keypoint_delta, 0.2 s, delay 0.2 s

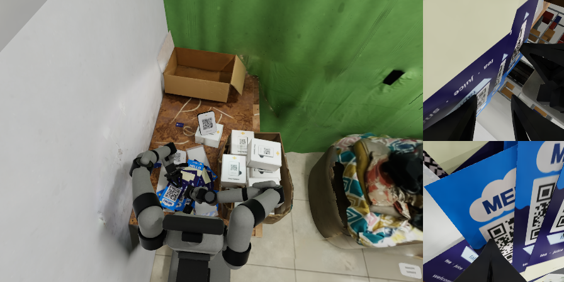R -77 1233 383, -19 95 25, -90 -27 34, 0. L -159 1219 429, 42 51 -75, 59 -78 -20, 34. Camera 1298, 2 86 51, 100 -2 0

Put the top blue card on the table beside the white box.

R498493502504500499504500499 L492499516494501498500494497
